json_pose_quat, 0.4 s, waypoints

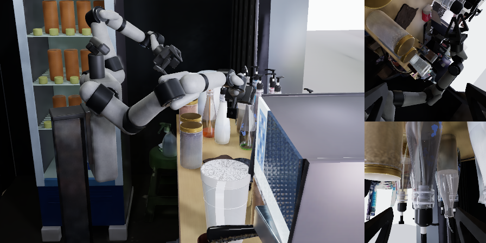R 558 -134 237, 63 52 -57, -64 77 0, 71. L 362 173 324, 23 -87 -43, 64 -20 75, 90. Camera -304 -1635 767, 34 87 -34, 93 -36 0
{"right": {"position": [0.558, -0.134, 0.237], "rotation": [0.434, -0.301, 0.834, 0.158], "gripper": 0.071}, "left": {"position": [0.362, 0.173, 0.324], "rotation": [0.524, 0.770, 0.352, -0.088], "gripper": 0.090}}

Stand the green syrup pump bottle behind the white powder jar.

{"right": {"position": [0.586, -0.110, 0.210], "rotation": [0.431, -0.300, 0.836, 0.158], "gripper": 0.072}, "left": {"position": [0.362, 0.173, 0.323], "rotation": [0.519, 0.774, 0.352, -0.085]}}
